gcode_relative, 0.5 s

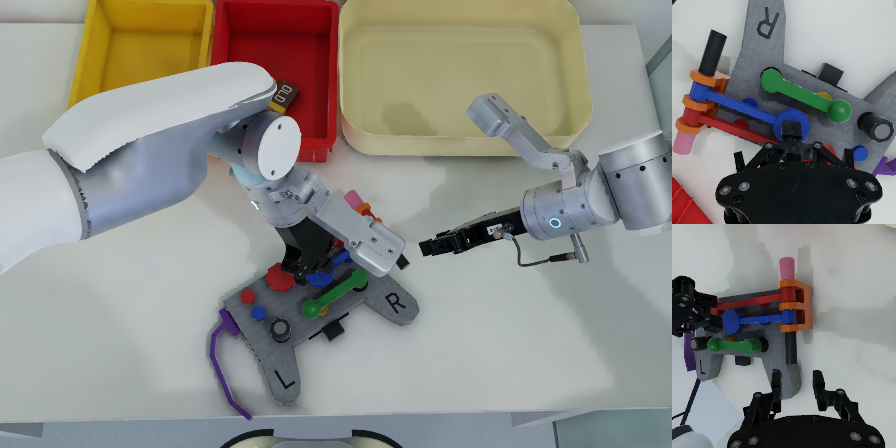R 438 -145 106, 5 61 -79, 51 -69 -50, 29. L 412 -3 86, -18 -30 -94, -87 49 1, 0. Camera 162 5 857, 37 -3 -93, 2 -100 3

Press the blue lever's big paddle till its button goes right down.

T1 G91 G1 X-0.5 Y-16.5 Z12.2 A0.0 B0.0 C0.0 S29.9
T2 G91 G1 X0.5 Y39.9 Z29.6
